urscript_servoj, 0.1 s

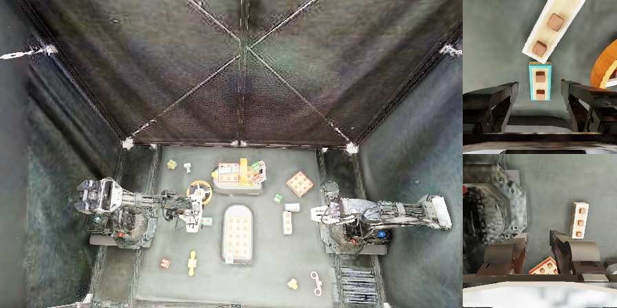R joints -2 -45 44 0 89 88, 1 -333 201, -1 0 -100, 0 100 0, 27. L joints 7 -3 42 -2 45 -173, 29 170 51, -1 -9 -100, 100 0 -1, 52. Camera -219 19 1228, 44 2 -90, 3 -100 0
servoj([-0.0281, -0.7862, 0.7751, 0.0016, 1.5601, 1.5436]) # right
rq_move(126) # right
servoj([0.1273, -0.0449, 0.7373, -0.0271, 0.7822, -3.0162]) # left
rq_move(3) # left

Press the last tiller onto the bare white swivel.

rq_move(124) # right
servoj([0.1263, -0.0312, 0.7428, -0.0259, 0.7618, -3.0147]) # left
rq_move(0) # left
